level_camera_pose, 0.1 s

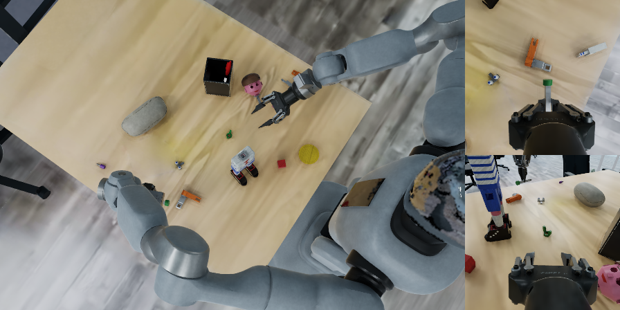R 66 1307 424, -73 59 -35, -43 0 90, 53. L -268 1300 145, 9 100 3, -17 5 -98, 12. Camera 1356, -1 97 22, 100 1 0
R516827356427559465457500590053 L433825286509600503483505402012

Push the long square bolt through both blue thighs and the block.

R516827356427559465457500590054 L434825288509600503467506406000
